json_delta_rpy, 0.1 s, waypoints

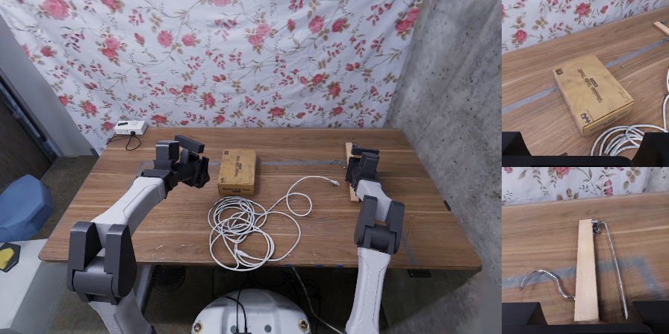R 662 -417 14, 87 -13 -47, -15 -99 0, 26. L 496 166 174, 74 -41 -53, -48 -88 0, 39. Camera -100 -29 837, 70 3 -71, 3 -100 -2

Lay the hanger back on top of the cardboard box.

{"right": {"position": {"x": 0.3, "y": 0.7, "z": 41.3}, "rotation": {"roll": 0.0, "pitch": -0.1, "yaw": -0.3}, "grip": 0.01}, "left": {"position": {"x": -0.6, "y": 0.0, "z": -0.7}, "rotation": {"roll": 0.1, "pitch": -0.1, "yaw": 0.2}}}
